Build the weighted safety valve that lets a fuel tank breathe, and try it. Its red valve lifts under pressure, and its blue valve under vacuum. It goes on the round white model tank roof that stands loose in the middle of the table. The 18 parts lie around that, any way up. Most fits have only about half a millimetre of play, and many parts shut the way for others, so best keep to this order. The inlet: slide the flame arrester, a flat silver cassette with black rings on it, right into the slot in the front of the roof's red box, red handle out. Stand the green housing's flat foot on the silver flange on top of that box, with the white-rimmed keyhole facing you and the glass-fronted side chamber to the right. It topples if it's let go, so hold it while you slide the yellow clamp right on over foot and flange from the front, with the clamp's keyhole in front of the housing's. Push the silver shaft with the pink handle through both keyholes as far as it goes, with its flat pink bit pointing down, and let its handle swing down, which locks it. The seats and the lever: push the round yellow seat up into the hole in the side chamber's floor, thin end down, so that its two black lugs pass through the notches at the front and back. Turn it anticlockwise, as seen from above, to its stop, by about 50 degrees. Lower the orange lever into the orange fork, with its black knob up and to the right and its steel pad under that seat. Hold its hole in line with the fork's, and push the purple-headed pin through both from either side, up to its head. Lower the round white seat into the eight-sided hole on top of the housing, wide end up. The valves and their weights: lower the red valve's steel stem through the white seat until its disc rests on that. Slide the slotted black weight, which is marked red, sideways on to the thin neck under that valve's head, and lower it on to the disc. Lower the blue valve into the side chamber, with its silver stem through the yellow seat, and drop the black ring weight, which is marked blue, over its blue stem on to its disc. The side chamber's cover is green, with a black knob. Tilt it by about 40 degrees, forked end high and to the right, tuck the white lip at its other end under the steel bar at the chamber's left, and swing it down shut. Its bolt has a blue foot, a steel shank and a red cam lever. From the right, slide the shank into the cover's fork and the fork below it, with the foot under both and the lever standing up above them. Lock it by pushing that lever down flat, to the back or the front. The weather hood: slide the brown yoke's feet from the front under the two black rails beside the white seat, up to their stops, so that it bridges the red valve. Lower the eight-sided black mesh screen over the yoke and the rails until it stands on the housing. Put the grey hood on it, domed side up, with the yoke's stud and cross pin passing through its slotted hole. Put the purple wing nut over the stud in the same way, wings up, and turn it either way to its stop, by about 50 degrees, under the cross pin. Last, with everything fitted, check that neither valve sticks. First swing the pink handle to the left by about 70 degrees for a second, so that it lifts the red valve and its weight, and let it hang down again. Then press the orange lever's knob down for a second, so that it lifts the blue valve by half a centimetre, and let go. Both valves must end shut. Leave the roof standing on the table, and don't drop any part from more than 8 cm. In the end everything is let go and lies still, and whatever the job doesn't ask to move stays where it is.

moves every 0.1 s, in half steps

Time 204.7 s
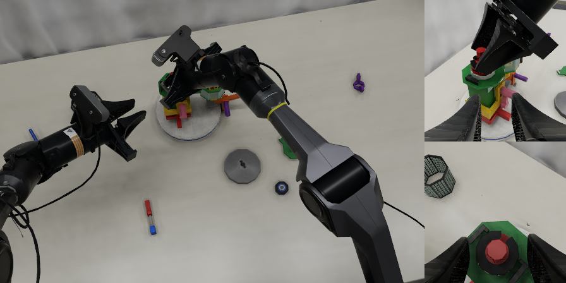C565 R478707383447576539559499581048 L463701362569535563567499426026

R501500496
R508488489 L479504517500486502500
R516474484498502498500 L459510535497472506500
R534464474498498500500 L418520556491450509500
R550462470496492499500 L386526569485432510500
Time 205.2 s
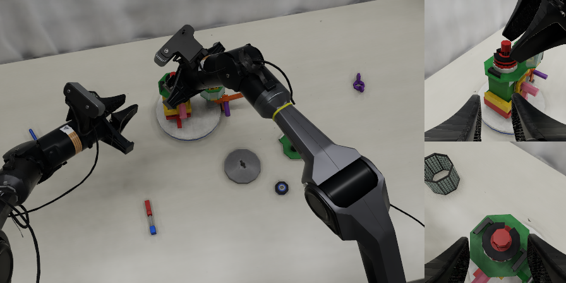C565 R481703380447576537558500581048 L456704367558539572578499438026

R574482472494480503500 L360534564479420509500
R591502472493470507500 L348538552473414508500
R595508472496466516500 L343548523465412503500
R591504472501464522500 L345554499460412501500
R584488477512468530500 L357566465452412496500
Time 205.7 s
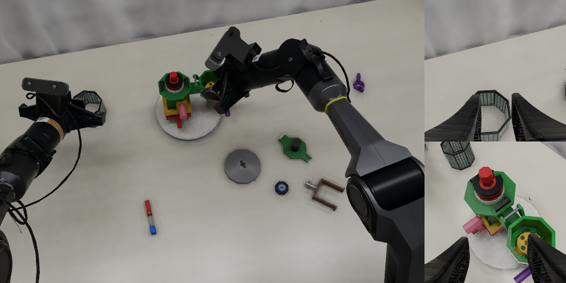C565 R500702376434571524541508591048 L426713374508559581600496493026

R581474481520472535500 L367572440446412493500
R568466487524482533500 L393576409439416488500
R558464490524488531500 L414574388436418483500
R540472491519492523500 L447572398444438484500
R525478491514496516500 L469568417455454486500
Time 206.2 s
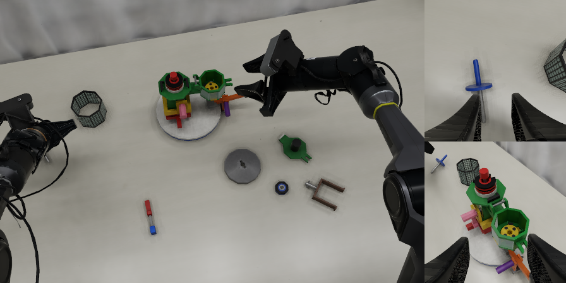C565 R513696376419552527531500595048 L407727357477585547588498547026

R511488491507496509500 L484556453475476493500
R503494490501498504500 L492546481488488496500
R499498490 L497526494494496497500
R498500488 L499514496
R497500490 L498504498
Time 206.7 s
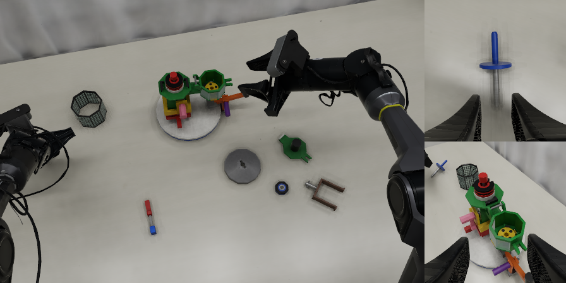C565 R515695375418549528531498595048 L405734353476589538584500554026

R497500490
R497500492
R499500494
R499500496
hold
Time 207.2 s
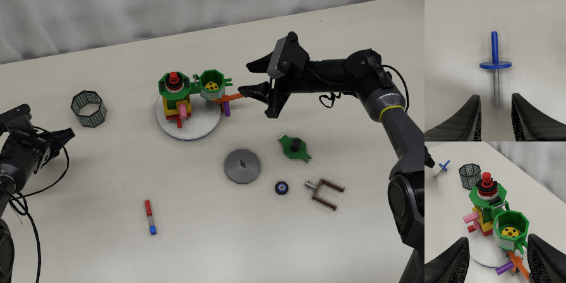C565 R514695374417549527531499595048 L405734353476589538585500553026

hold
hold
L495514509502498500500
L491526519504498503500
L489534523
L487534522
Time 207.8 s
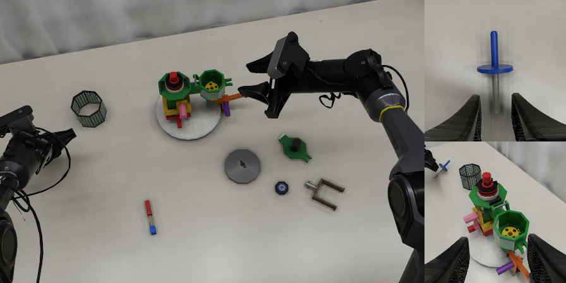C565 R514695374417549527531500595048 L404739355476589538584500554026

L487532522
L487532520
L490524515
L493518509
L495508505
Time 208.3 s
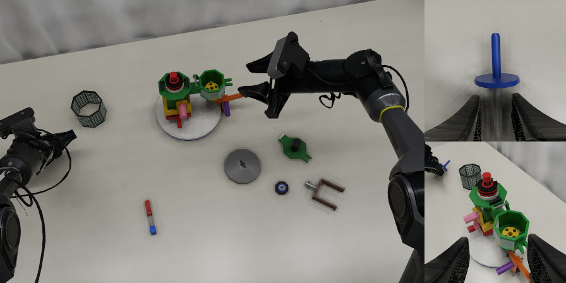C565 R514695374417549527531500595048 L402745357476589538584500554026

L497502506
L499498504
L500496502
L500496502
L500496502
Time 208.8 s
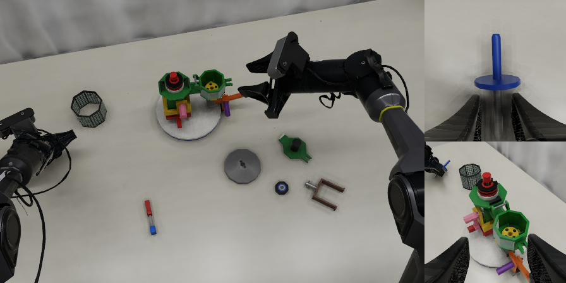C565 R514695374417549527531500595048 L402745357475589538584500554026

L500496502
hold
L500498502500500500474
L500498502500500500474
L500498500500500500488
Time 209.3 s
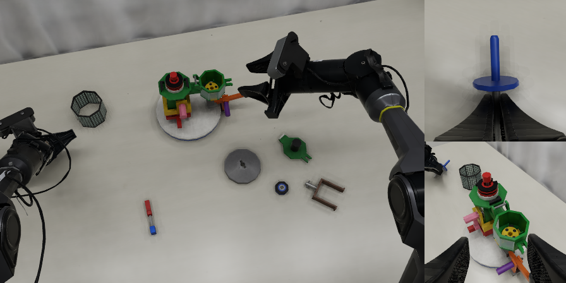C565 R514695374417549527531500595048 L402745357475589539584500554006

L500500500500500500495
L500500500500500500495
L500500500500500500495
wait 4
R489504492488506498472 L502486498
R478508483476510497472 L504470497
R469510476458522494484 L526442505505518507495
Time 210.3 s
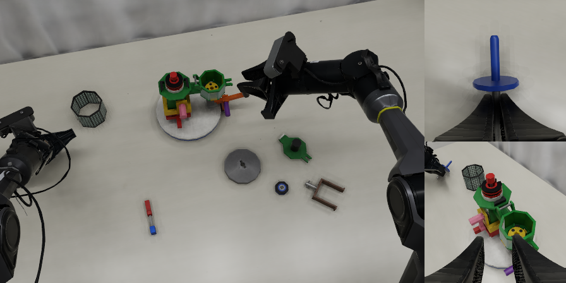C565 R512695372418551525533507594022 L402743358475588539585500553006

R465512473449532491500 L542418516511536512495
R465510473445542491500 L573406526519562521495
R467506477446548493500 L597408531524580529495
R470498482450554495500 L615410530528588532495
R472496484454556496500 L622408526531592537495
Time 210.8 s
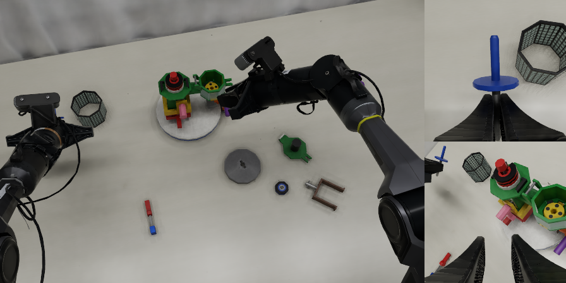C565 R504696365427564523557539572022 L418725364485578561599510511006

R474490484458558498500 L627408513533590537495
R474486486462560501500 L631410503535590537495
R473478488467560506500 L635414486535588537495
R473474490470562510500 L639416474537586537495
R473466492474562515500 L639420460540582536495
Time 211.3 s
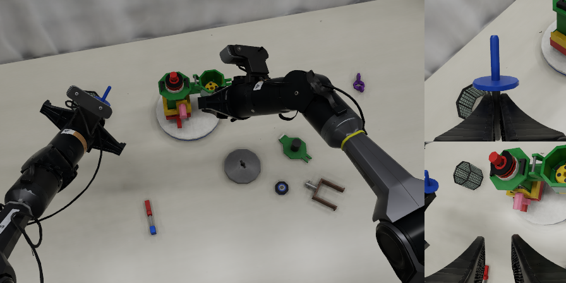C565 R497693359436571531577556530022 L445706364513560579582538457006

R471464492475562519500 L636424450542580534495
R469458490477560523500 L615442457535566527495
R467454490478558527500 L595456468528552518495
R465448489480556532500 L562482490517530510495
R463444489483554536500 L538500505507514505495
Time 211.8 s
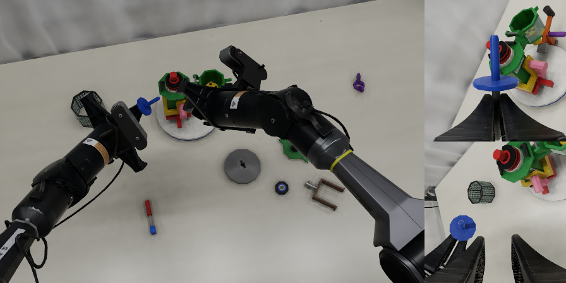C565 R490685354440569541570570486022 L464697358536548580554560440006

R461460503490542531500 L519506509
R457480516497530524500 L511506508
R464498525502516512500 L508504503
R471508534505508507500 L506502501
R482506530506504503500 L506502501
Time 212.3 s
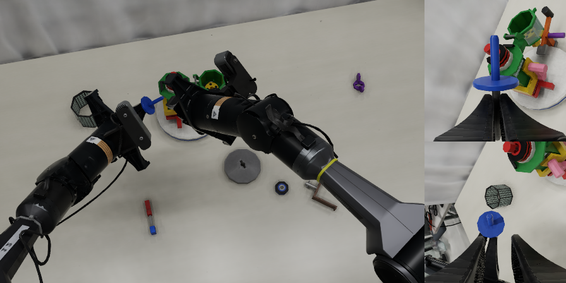C565 R484684353440565547558576471022 L466697359537548580552560440006

R489500523508502501500 L506502501
R491496519508502501500 L506502501
R493494519508502501500
R493494519508502501500
R494494517508502501500
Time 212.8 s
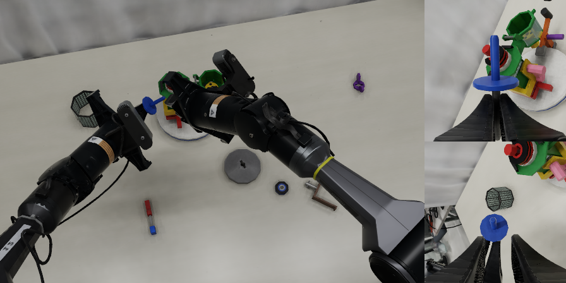C565 R483684355440564548558576471022 L466698359537548580553560440006

R496496514506500501500
R497498508
R497498504
hold
hold
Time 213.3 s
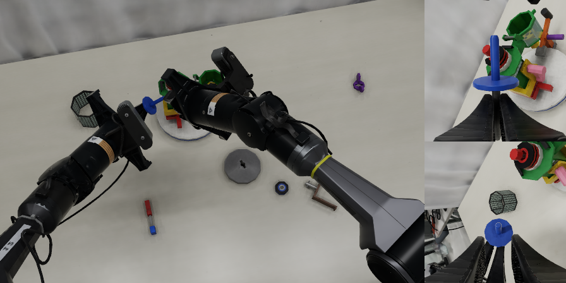C565 R482684356440563549558577472022 L466698359537548580553560440006

hold
hold
R491510509500502500500
R484520516498502498500
R479524519
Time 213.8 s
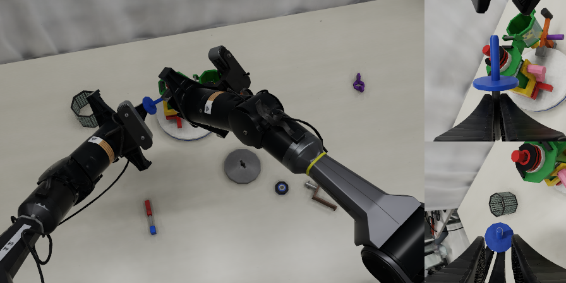C565 R481685358440563550558577472022 L466698359537548580553560440006

R479526519
R479522517
R479522517
R484516512
R487512508
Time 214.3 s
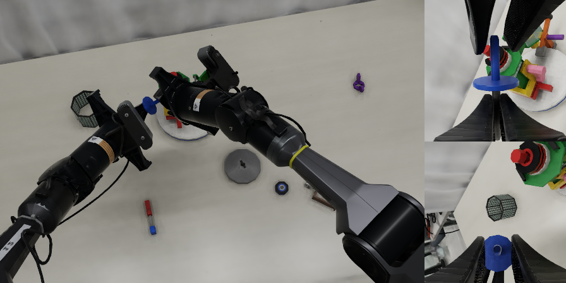C565 R477690361441564549559576472021 L466698359537548580553560440006

R493504505
R496500501
hold
hold
hold
R500500500500502502479
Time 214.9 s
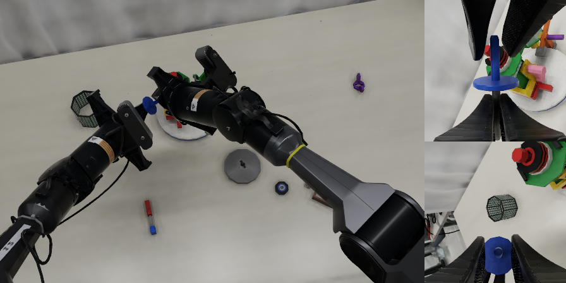C565 R476691362441564549558576472015 L466698359537548580553560440006

R500498500500502502479
R500500500500500500493
R500500500500500500495
R502500500500500500495
R502500500500500500495
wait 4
L500500500500502500514
L500500500500500500512
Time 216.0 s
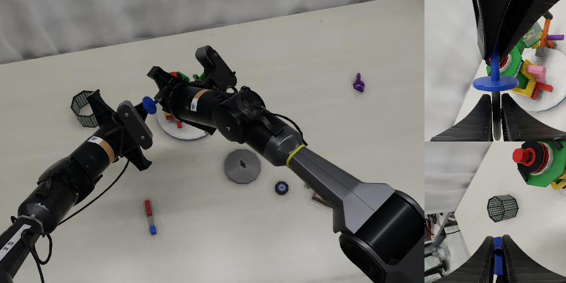C565 R476691362441563550558576472006 L466697359537547580553560440013

L500500500500500500508
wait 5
L486496486
L475492474498496502500
L481492475
L486492486
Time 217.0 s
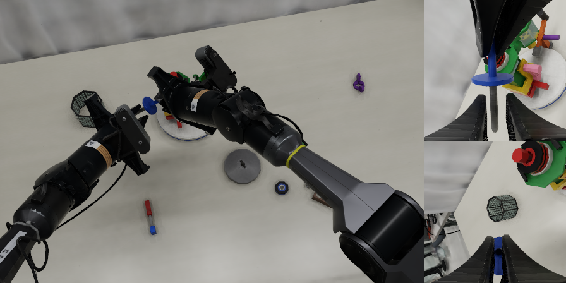C565 R476691362441564550558576472006 L466696357538548579553559439017

R501488506504498499495 L480490481
R504476517508498497495 L473488472
R504446533523490491495 L486474440498494484500
R505424551537484483495 L502462411496492467500
R525436572548476460495 L511456386497488445500
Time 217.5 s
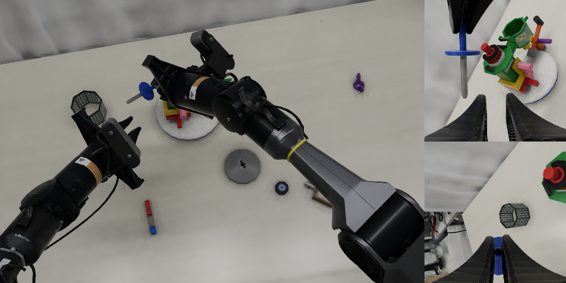C565 R475681367440559554563577487006 L464692346539545580560553441017

R541458584555470439495 L517452377497486431500
R561488589553468422495 L503458375498480423500
R573504588550470414495 L486464377498476421500
R588526580540472411495 L469478397499474431500
R597540574531472407495 L461490416500476443500
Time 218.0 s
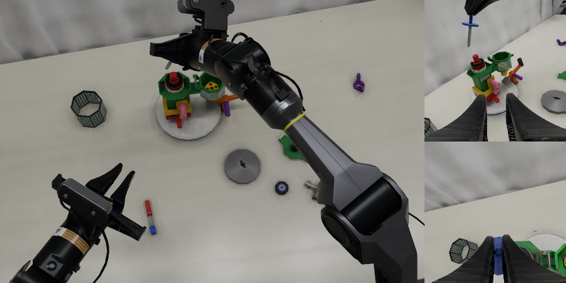C565 R486678384457564564590533527006 L462685322544525586587514452017

R591578543513478419495 L465496445499480460500
R580610517497484433495 L471500462502486472500
R550610503491494460495 L483498479502492486500
R526596499492500481495 L491496489503498494500
R511564506497502494495 L499496494
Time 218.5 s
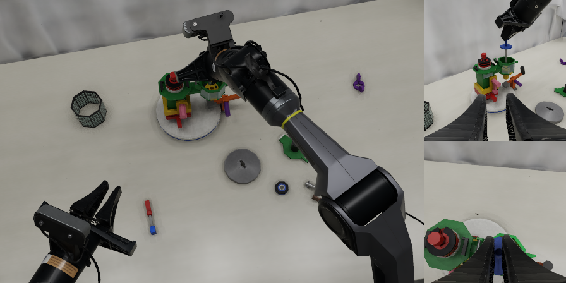C565 R497696386475576560593501537006 L458685316540519590591500460017

R505536509 L499498494
R505516511 L501500494
R505508509 L501500494
R507504509
R507504507
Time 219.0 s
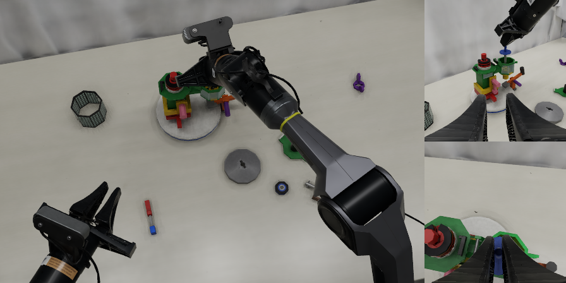C565 R497699386475576560593501538006 L457685316540518590591500460017

R507504507
R507502507
R507502507
R505502505
R501502504
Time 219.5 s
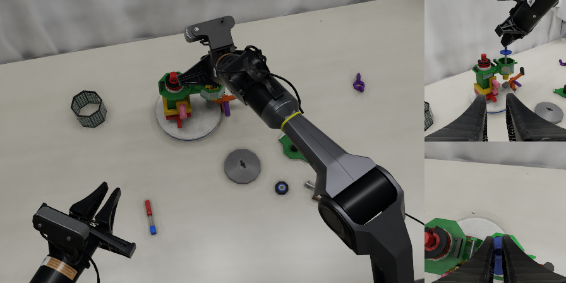C565 R498699387476576560593501536006 L457685315540518590591500460017

hold
hold
hold
R500496500
R500496500
R500496500
R500496500
R500496500
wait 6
R502498500
R504500503502498502495
R504504503
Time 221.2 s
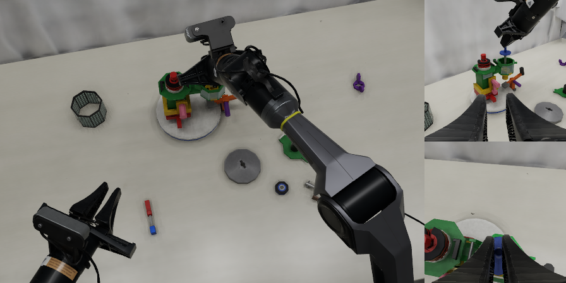C565 R498699387475575561593501536006 L457685315540518590591500459017

R504510501
R503510496
R501508494
R501506494
R501504494
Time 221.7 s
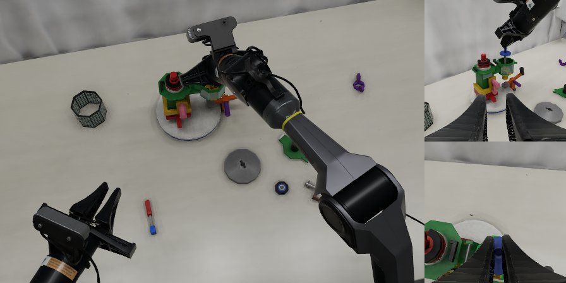C565 R499700388475575561593501536006 L457685315540518590591500459017

R501504494
R501504494
R501502496
hold
hold
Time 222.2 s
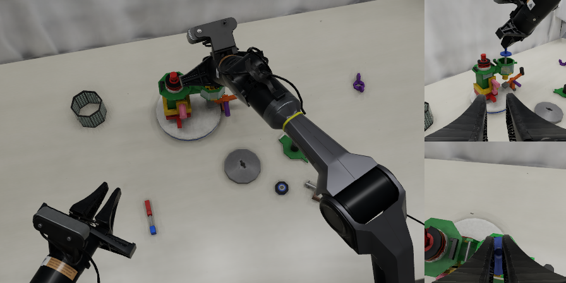C565 R499701387475575561593502537006 L457685315540518590591500459017

hold
R495502495
R489502492
R489502492
R491504495
R494508497
R494508497
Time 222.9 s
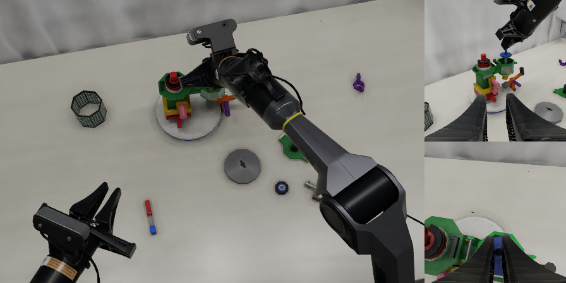C565 R498701387475576560593502536006 L457685315540518590591500459017

R496508499
R496510499
R496516499
R496516499
R494520499
